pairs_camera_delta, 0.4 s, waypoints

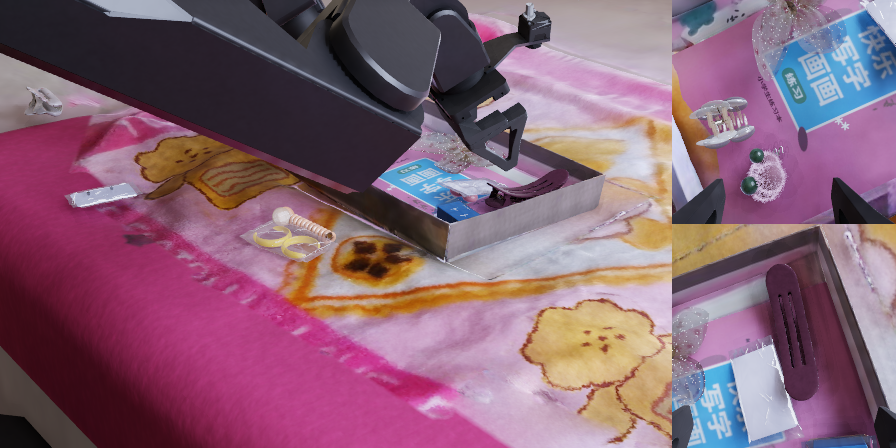R 162 -94 1060, 43 63 65, 32 57 -76, 96. L 13 -140 1161, 48 71 52, 22 47 -85, 57. Camera 491, 0 -89 -45

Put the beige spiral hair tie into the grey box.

R: position x=-156 y=+29 z=-32 rotation rx=-15.3 ry=-22.8 rz=-1.7 grip=+1 | L: position x=-156 y=+21 z=-45 rotation rx=-4.8 ry=-10.7 rz=+3.1 grip=+1
